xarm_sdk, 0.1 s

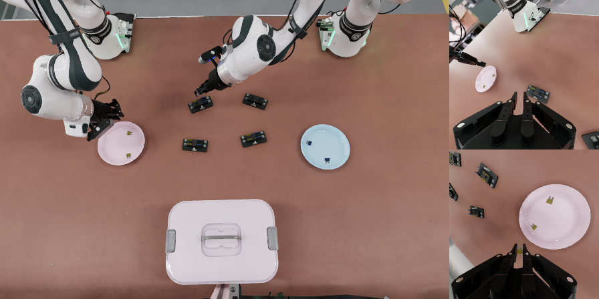R 391 -395 103, -33 26 -91, 50 -77 -40, 16. L 316 -89 147, -11 -61 -79, -70 61 -37, 18. Camera 869 28 1034, -35 -3 -94, -1 100 -2
right.set_servo_cartesian([391.1, -395.5, 103.0, -156.5, 7.1, 36.0])
right.set_gripper_position(156)
left.set_servo_cartesian([316.5, -89.1, 147.4, -154.8, -29.4, -144.2])
left.set_gripper_position(176)

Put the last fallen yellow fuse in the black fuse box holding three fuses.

right.set_servo_cartesian([385.3, -348.7, 113.0, -151.2, 11.9, 28.2])
right.set_gripper_position(0)
left.set_servo_cartesian([316.4, -89.0, 147.5, -154.8, -29.4, -144.1])
left.set_gripper_position(175)
